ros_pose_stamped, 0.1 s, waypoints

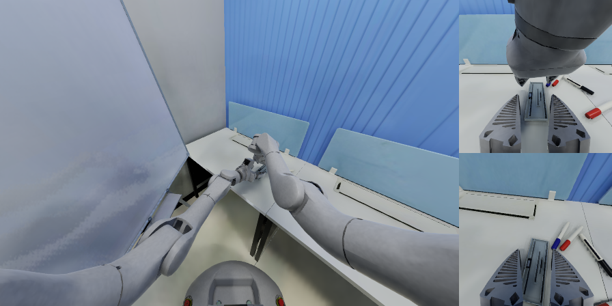R 748 -224 58, 48 -33 -81, -56 -83 0, 81. L 694 -171 56, 65 -62 -44, -70 -72 0, 82. Base. Camera 53 23 664, 81 -1 -59, -1 -100 0
right_pose: {position: {x: 0.7476, y: -0.2243, z: 0.0575}, orientation: {x: 0.910, y: -0.279, z: 0.293, w: 0.089}}
right_gripper: {position: 0.0814}
left_pose: {position: {x: 0.6938, y: -0.1714, z: 0.0559}, orientation: {x: 0.786, y: -0.319, z: 0.491, w: 0.197}}
left_gripper: {position: 0.0816}
base: {forward: 0.0000, left: 0.0000, turn_left: 0.000}

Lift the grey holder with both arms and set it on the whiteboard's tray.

right_pose: {position: {x: 0.7473, y: -0.2243, z: 0.0578}, orientation: {x: 0.910, y: -0.279, z: 0.293, w: 0.087}}
right_gripper: {position: 0.0818}
left_pose: {position: {x: 0.6946, y: -0.1719, z: 0.0570}, orientation: {x: 0.786, y: -0.319, z: 0.492, w: 0.198}}
left_gripper: {position: 0.0820}
base: {forward: -0.0005, left: -0.0004, turn_left: 0.000}
